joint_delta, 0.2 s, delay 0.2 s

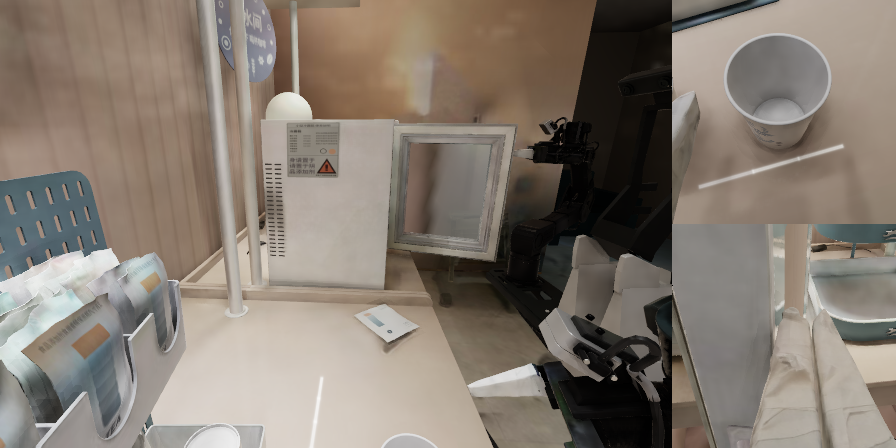R joints 34 7 -67 55 -45 -6, 22 -480 367, 98 -18 0, -18 -98 1, 0. L joints 7 106 -28 -55 -25 10, 413 314 152, 85 -30 -43, -33 -95 0, 98. Camera 559 550 428, 1 -96 -28, -100 -1 0

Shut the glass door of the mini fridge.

R495504536465591510500 L500500500500500500501
